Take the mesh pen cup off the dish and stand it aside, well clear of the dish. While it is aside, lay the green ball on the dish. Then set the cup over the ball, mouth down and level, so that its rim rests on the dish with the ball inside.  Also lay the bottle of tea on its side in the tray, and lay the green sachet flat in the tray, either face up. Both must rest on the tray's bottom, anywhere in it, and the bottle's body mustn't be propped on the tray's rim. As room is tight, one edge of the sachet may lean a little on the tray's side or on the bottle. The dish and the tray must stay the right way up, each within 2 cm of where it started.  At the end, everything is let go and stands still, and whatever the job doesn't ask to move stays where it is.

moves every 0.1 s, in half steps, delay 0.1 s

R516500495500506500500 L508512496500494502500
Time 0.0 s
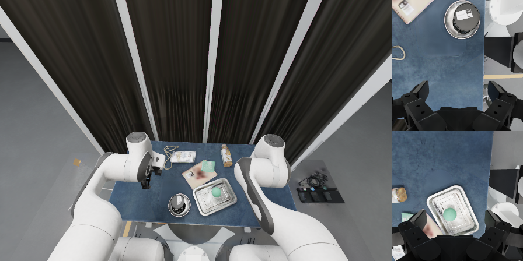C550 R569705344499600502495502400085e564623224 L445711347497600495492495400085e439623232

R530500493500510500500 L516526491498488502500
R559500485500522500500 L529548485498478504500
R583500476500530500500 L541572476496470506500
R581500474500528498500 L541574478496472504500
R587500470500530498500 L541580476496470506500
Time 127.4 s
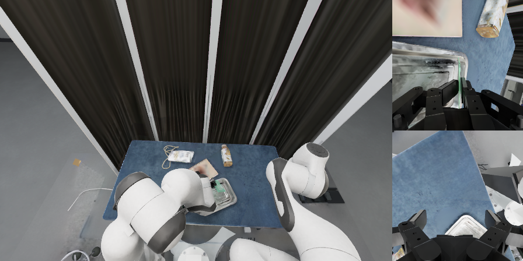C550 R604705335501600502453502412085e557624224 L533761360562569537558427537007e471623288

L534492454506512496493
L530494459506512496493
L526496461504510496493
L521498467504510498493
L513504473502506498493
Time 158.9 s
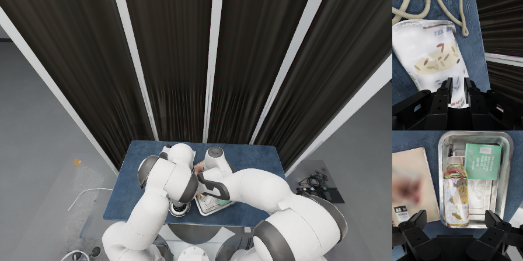C550 R523749358499600500538500408085e561615272 L480773426527577558530436570018e478644319

L507504488
L507504488
L507504488
L506504490
L504504492
L500504496
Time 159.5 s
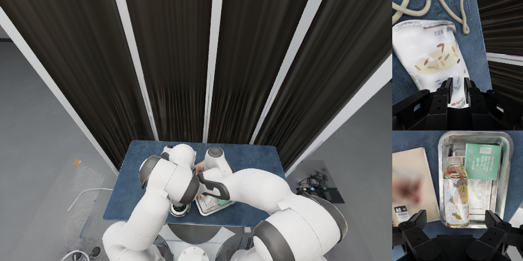C550 R523749358499600500538500408085e561615272 L481773425525577558532437571018e479644318

L498502496
L498502496
L498488496
L498474498
L498448496
L496424494
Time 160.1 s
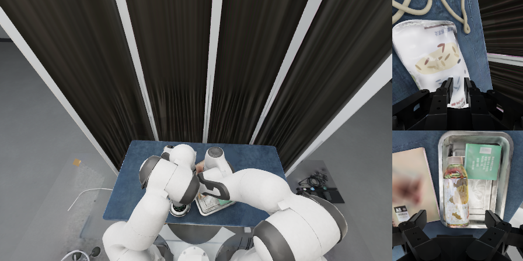C550 R523749358499600500538500408085e561615272 L482773425524578558531437571018e479644317

L491398482
L483376471
L476366455502502494500
L471362441502504492500
L473378441502504492500
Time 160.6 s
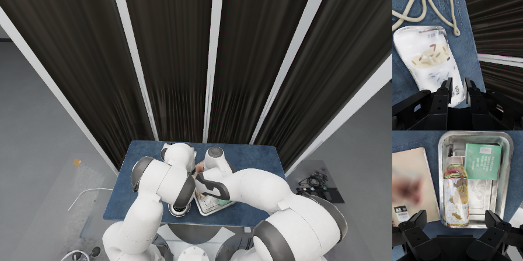C550 R523749358499600500538500408085e561615272 L481760423522579558532439572018e474637312

L477398445502504492500
L484428457502504492500
L489452468500504494500
L491470478
L491476484
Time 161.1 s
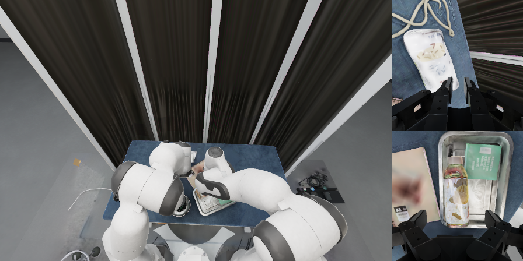C550 R523749358499600500538500408085e561615272 L478748417524578558531437571018e466628304

L491478488
L492476490
L492476492
L494480492
L498488494
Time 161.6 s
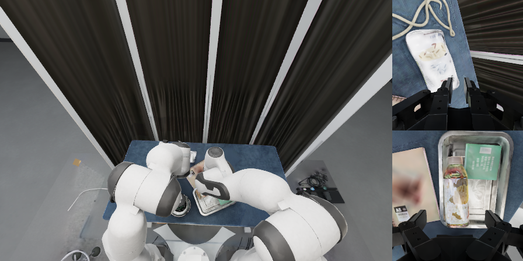C550 R523749358499600500538500408085e561615272 L477746416524578557531438571018e464626303

L502496496
L504504498
L504508502
L502508504
L500506506
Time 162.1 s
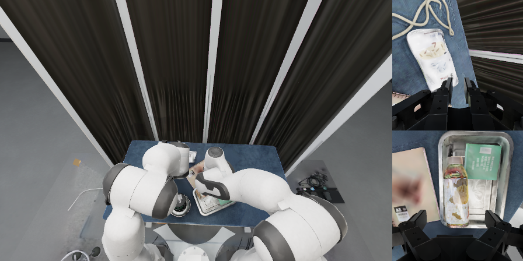C550 R523749358499600500538500408085e561615272 L477745415526578558531437571018e462625301

L500506506
L500506506
L500506506
L500506506
L500504506
L500502506
L500500508
L500498508
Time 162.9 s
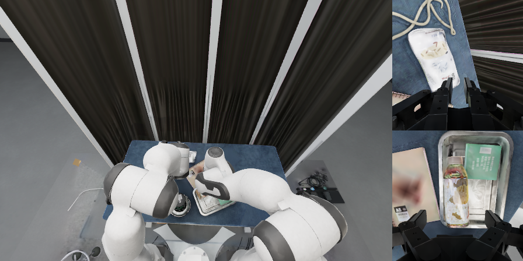C550 R523749358499600500538500408085e561615272 L477746415526578557531438571018e462625302

L500496508
L498498504
hold
hold
hold
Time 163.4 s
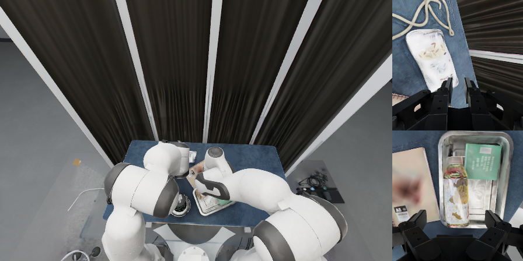C550 R523749358499600500538500408085e561615272 L477746416525578557531437571018e462625302

hold
hold
hold
hold
hold
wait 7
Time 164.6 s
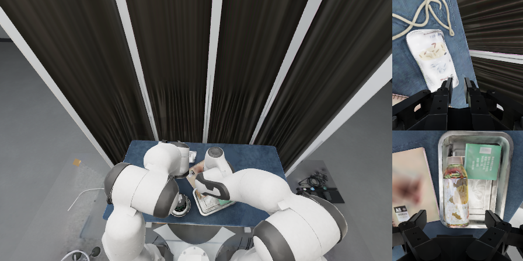C550 R523749358499600500538500408085e561615272 L477746416525578558531437571018e462625302

done
